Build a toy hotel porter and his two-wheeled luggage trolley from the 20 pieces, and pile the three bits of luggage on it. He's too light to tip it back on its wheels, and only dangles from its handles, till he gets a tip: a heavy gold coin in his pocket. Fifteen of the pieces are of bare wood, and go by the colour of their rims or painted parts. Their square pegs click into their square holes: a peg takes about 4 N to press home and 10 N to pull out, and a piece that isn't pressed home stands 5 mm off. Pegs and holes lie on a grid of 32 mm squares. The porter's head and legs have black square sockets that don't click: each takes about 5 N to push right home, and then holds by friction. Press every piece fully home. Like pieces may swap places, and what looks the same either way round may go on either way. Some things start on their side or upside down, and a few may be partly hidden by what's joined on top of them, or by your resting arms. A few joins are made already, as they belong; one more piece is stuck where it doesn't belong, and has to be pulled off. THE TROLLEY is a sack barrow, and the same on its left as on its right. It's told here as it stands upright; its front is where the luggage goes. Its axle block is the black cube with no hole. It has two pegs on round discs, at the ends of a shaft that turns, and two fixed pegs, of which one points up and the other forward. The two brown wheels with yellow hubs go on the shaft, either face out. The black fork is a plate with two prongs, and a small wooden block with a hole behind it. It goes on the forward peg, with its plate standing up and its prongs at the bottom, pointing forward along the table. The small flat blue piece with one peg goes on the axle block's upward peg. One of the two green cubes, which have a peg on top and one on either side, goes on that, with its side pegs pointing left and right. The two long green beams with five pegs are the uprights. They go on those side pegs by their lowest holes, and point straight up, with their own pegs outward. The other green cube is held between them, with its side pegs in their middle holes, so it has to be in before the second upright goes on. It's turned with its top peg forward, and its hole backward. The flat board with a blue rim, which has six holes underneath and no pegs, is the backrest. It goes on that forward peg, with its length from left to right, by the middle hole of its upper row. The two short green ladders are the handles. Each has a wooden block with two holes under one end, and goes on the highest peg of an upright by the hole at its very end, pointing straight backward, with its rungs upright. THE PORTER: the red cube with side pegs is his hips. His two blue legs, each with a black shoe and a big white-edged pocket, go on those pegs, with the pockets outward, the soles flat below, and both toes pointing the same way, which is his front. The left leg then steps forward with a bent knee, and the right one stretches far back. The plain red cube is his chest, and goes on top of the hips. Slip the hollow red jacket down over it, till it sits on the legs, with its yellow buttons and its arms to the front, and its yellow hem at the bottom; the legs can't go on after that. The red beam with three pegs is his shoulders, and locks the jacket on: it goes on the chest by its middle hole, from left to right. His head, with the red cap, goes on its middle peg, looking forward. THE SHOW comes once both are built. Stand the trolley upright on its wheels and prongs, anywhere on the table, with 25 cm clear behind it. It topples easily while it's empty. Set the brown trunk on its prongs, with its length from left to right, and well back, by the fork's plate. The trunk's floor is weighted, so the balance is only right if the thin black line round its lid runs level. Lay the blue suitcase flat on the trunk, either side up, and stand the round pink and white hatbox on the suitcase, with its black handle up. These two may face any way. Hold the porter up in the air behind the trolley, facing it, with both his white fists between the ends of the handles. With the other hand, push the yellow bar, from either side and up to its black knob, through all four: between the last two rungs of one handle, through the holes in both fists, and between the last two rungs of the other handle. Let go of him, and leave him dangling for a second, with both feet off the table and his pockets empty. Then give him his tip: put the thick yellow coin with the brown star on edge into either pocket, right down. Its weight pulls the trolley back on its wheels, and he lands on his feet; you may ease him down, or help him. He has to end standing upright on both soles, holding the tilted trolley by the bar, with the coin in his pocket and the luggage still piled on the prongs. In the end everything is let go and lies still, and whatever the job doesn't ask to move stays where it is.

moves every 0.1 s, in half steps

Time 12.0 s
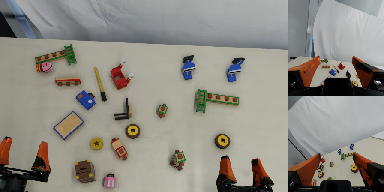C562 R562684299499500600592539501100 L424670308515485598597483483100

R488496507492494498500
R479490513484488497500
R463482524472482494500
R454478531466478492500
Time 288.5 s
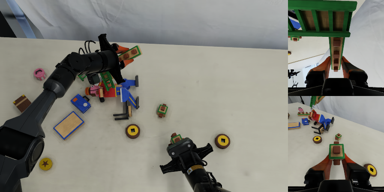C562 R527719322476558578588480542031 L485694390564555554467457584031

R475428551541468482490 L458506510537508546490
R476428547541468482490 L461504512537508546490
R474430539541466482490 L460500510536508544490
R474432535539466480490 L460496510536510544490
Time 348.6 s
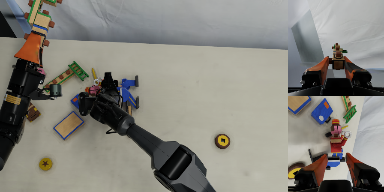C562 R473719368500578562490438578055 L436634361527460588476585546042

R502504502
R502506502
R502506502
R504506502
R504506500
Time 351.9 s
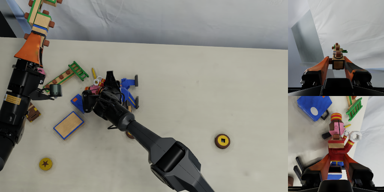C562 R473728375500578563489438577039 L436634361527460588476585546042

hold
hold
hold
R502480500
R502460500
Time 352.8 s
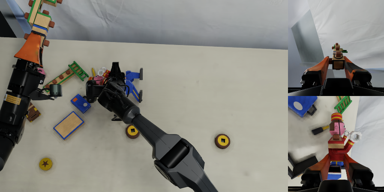C562 R479722382501577564497436577039 L436634361527460588476585546042

R554450577523516517490
R533458558519510513490
R533460556519508511490
R537462558521508513490
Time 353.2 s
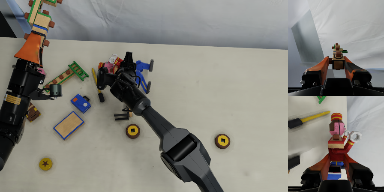C562 R487719391501572569508431572039 L436634361527460588476585546042

R546460568525510515490
R537466554521508511490
R543464554519508511490
R545464556521506513490
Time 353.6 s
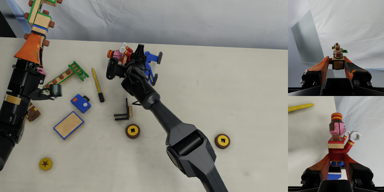C562 R495718400500566575518426565039 L436634361527460588476585546042

R551464561523508515490
R541468548519506511490
R545462548519506511490
R547466548519504511490
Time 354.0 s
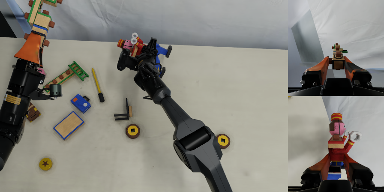C562 R504716408500561580527424558039 L436634361527460588476585546042

R555466553521506515490
R544468544519504511490
R548466541519504511490
R552468543519504511490
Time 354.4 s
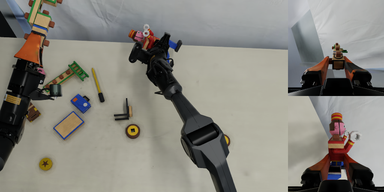C562 R514715415500555584536422551039 L436634361527460588476585546042

R559466547521504515490
R546468538517502511490
R550470533517502511490
R554470533517502513490
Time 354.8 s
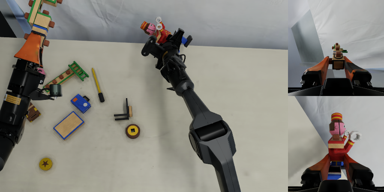C562 R524714420499549587545422544039 L436634361527460588476585546042

R562470537519502515490
R548468529517500511490
R554468527517500513490
R555470525517498515490
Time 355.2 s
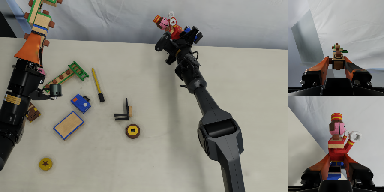C562 R535713425498543590553424538039 L436634361527460588476585546042

R564470527517498517490
R549470521515500511490
R555472519515500513490
R559474515515498515490
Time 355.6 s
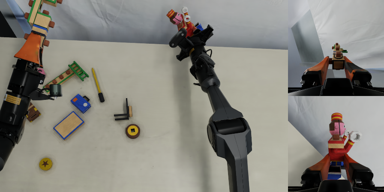C562 R546712428496538592561427532039 L436634361527460588476585546042

R567474514517496519490
R553476511515498513490
R556478507515498515490
R558478503513496517490
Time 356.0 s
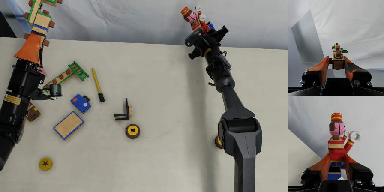C562 R558713429493533594568433529039 L436634361527460588476585546042

R566478500515494521490
R552474501513496515490
R554476495511494515490
R556478491511494519490
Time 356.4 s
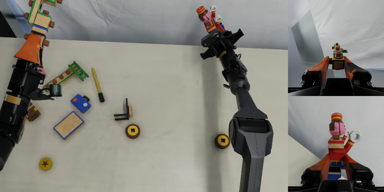C562 R570713428490529595576440526039 L436634361527460588476585546042

R561480487511490523490
R548478489511492517490
R551480483509492520490
R551484477507492522490
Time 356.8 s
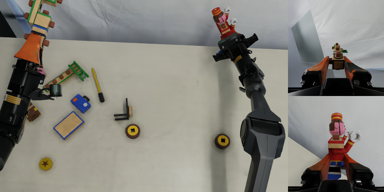C562 R581714425485524596582449526039 L436634361527460588476585546042

R557486471507490526490
R545482478507492518490
R547482471507492520490
R546486465505490522490
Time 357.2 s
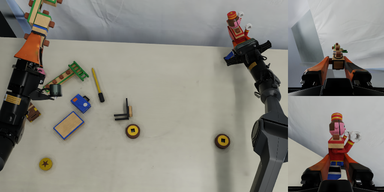C562 R591715420480521596588461527039 L436634361527460588476585546042

R548488457505486528490
R534482470505490518490
R536484466505490520490
R538488458503490524490
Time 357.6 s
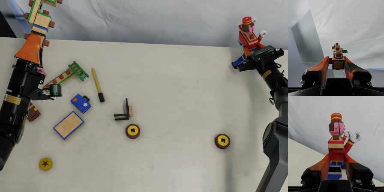C562 R600715414474517595592474530039 L436634361527460588476585546042

R535488450503486526490
R524488465503490518490
R522490469503492514490
R516494471503492514490
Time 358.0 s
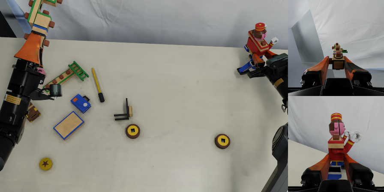C562 R607716407470514594594486532039 L436634361527460588476585546042

R510496471503490514490
R509496475503492512490
R509496481502494508490
R501498490504496504490
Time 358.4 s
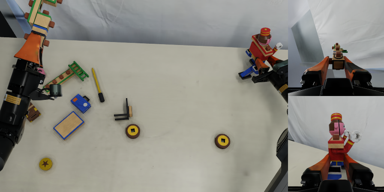C562 R609717402466513593594493535039 L436634361527460588476585546042

R496502498504496502490
R492506502504496500490
R492506504504496500490
R494502504506496498490
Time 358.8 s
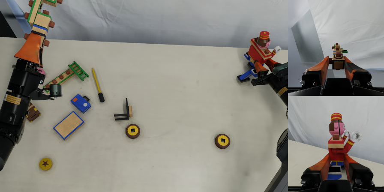C562 R609721402465513593593496536039 L436634361527460588476585546042

R496496504508498498490
R496488506508498496490
R498482508508498496490
R498482508508498496490
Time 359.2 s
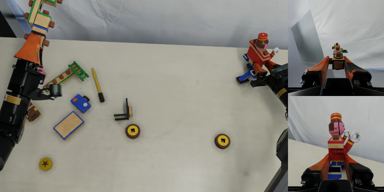C562 R608722401464513593593496536039 L436634361527460588476585546042

R498482508508500498490
R498482506508500498490
R500482506508500496490
R498484506506498498490
R498484506
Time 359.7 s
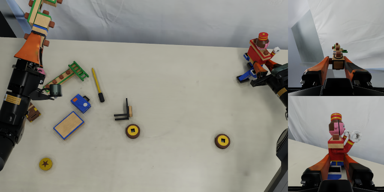C562 R609721402465512593593494536039 L436634361527460588476585546042

R496488504
R496494502
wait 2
R498504502
R496510502500502504490
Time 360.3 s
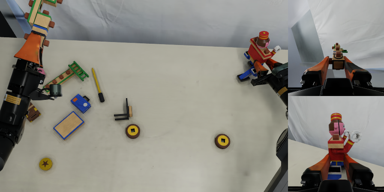C562 R609720402464511593593493536039 L436634361527460588476585546042

R498510502
R498512500
R496516500
R494514500
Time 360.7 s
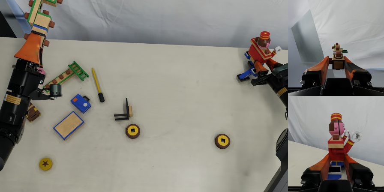C562 R609721402466510593594495535039 L436634361527460588476585546042

R494514500
R494510500
R494508500
R494506500500498498516
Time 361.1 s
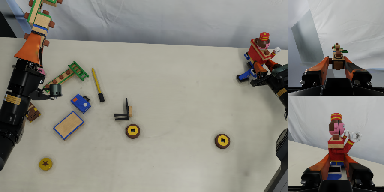C562 R609722402466510593594495535039 L436634361527460588476585546042

R494504500500498498516
R496504500500498500514
R498508500
R500510500
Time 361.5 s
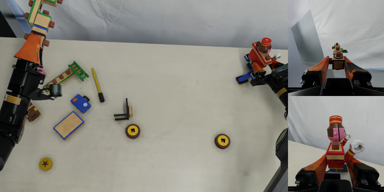C562 R608721403465508593593494536053 L436634361527460588476585546042

R500510500
R500510500
R500510500
R502510500
R502508500
R502504500
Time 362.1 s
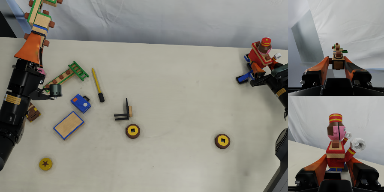C562 R608722402464509593593495536053 L436634361527460588476585546042

hold
hold
R511502481
R518502461
R525496445494510496500
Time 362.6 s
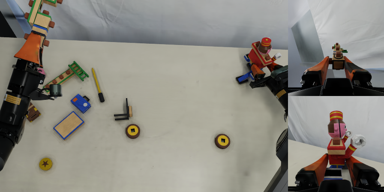C562 R609724400465511593593495536053 L436634361527460588476585546042

R535484436494520492500
R522472463489530491500
R512466495485540489500
R502474504477544489500
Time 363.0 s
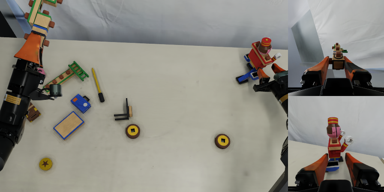C562 R612720394481520596597492521053 L436634361527460588476585546042

R486482503474542491500
R479492483470538494500
R476500469466538496500
R471508449464534498500
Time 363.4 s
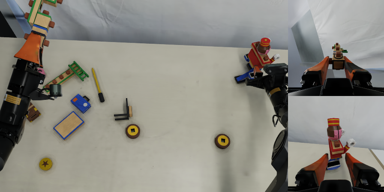C562 R608718392502537593599489502053 L436634361527460588476585546042

R465516438460532500500
R460522426460528502500
R458526420460524504500
R464522432468518504500
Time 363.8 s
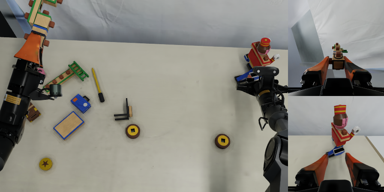C562 R601721381515556581599488490053 L436634361527460588476585546042

R466522432470514506516
R462522426470512506516
R460524420470512506509
R456524418470510508500
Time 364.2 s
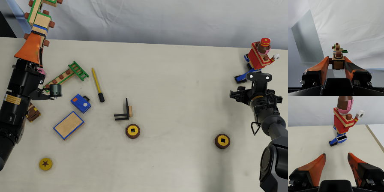C562 R595723370518569570598488486069 L436634361527460588476585546042

R454526418470508508500
R451526416470506508500
R464520434476504507500
R464518434476504507500
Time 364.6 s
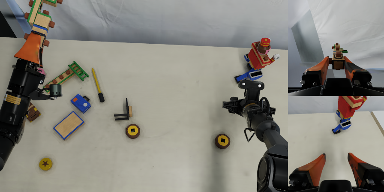C562 R588726359517579558598489485069 L436634361527460588476585546042

R460518428476504507500
R454520418472504509500
R464518434478502507500
R464516432478502509500
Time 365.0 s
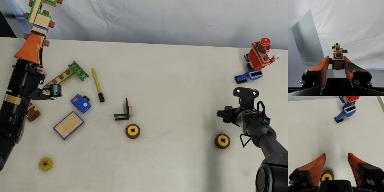C562 R582728349515586548598491485069 L436634361527460588476585546042

R460516426476500509500
R456516418474500509500
R464516432478500507500
R469514438480500507500
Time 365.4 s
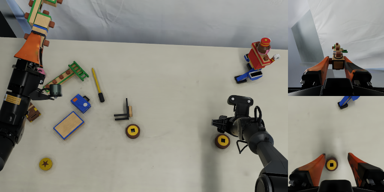C562 R576729338511592538599494486069 L436634361527460588476585546042

R473510443482500507500
R473510445484500507500
R477510453486500505500
R482508459488500505500
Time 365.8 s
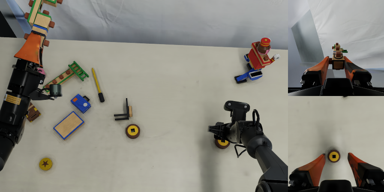C562 R572730332509595531599495486069 L436634361527460588476585546042

R484508465490500505500
R487512473492500504500
R489516477494498502500
R491520480494498502500
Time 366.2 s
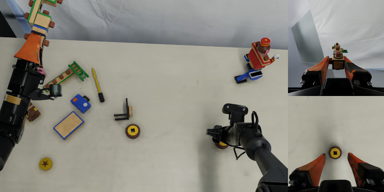C562 R570731329507596528599496487069 L436634361527460588476585546042

R493522482494500502500
R493520484
R495518488
R495514490
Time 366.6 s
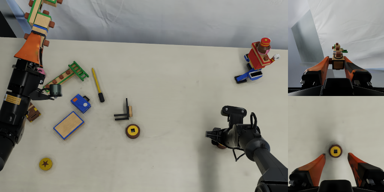C562 R570732328507596526599496487069 L436634361527460588476585546042

R498510494
R498510494
R498510494
R498510494
R498508494
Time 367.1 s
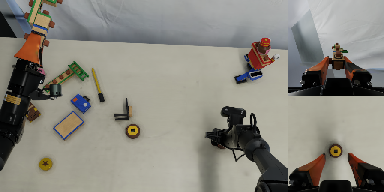C562 R570733327507596526599497487069 L436634361527460588476585546042

R498504496
hold
hold
hold
R500512504
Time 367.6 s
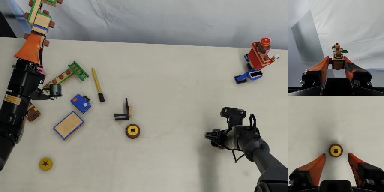C562 R569733327506596526599497487069 L436634361527460588476585546042

R498522508498498500500
R499530510
R501530510
R501524512
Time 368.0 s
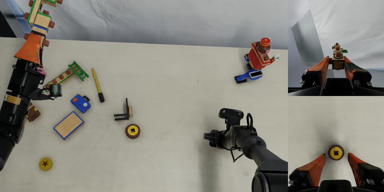C562 R569738328506597525599497487069 L436634361527460588476585546042

R501518510
R500510508
R502510506
R502512506
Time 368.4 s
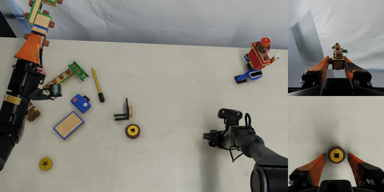C562 R569741329506597525599497488069 L436634361527460588476585546042

R504514508
R504510506
R504506504
R502502504
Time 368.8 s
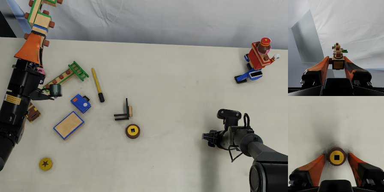C562 R569743329506597525599497488069 L436634361527460588476585546042

R502502504
hold
hold
hold
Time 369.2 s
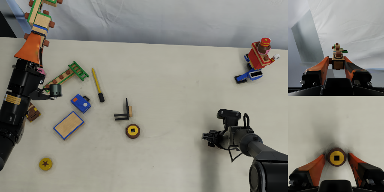C562 R569743330506597525599497488069 L436634361527460588476585546042

R502498502502500500460
R502498502502500500460
R502498502502500500460
R502498500500500500460
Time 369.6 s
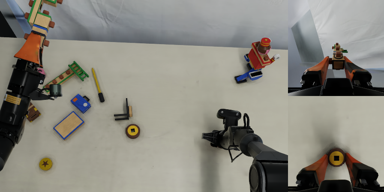C562 R569743330506596526599497488051 L436634361527460588476585546042

R502500498500500500460
R502500498500500500460
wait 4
R500478500 L520520503494506496490
R500458500 L540538504486512495490
